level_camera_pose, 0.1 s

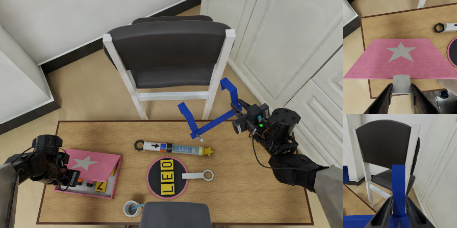R 187 650 322, -39 35 85, 87 -16 47, 22. L -359 808 120, 1 100 2, 99 -1 -12, 32. Camera 1276, -2 91 41, 100 2 0
R547663331461535585587484547022 L410702280501600502599499488032

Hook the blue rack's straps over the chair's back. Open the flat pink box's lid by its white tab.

R538655332465527590590486540006 L410699285500600503599500488028
